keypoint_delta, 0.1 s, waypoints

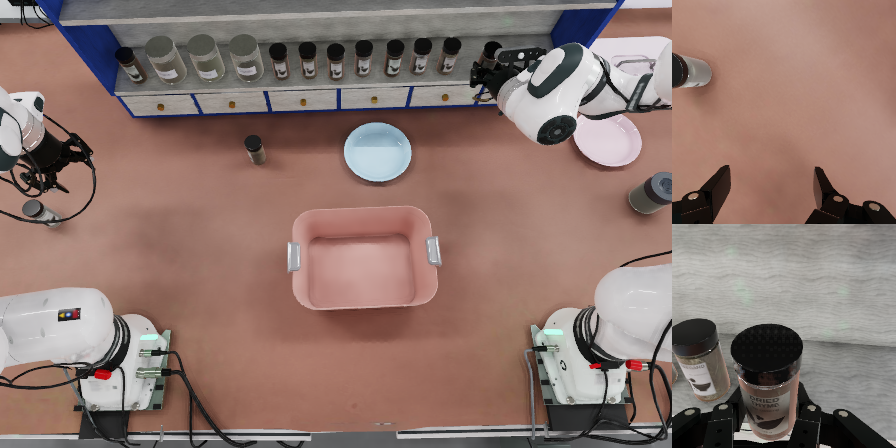R 368 856 740, -12 49 86, 99 0 14, 43. L -598 870 439, 3 100 0, 66 -2 75, 72. Camera 1045, -1 94 35, 100 1 0

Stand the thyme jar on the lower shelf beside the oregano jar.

R489508536533502503454502493 L459503490491503497498499503
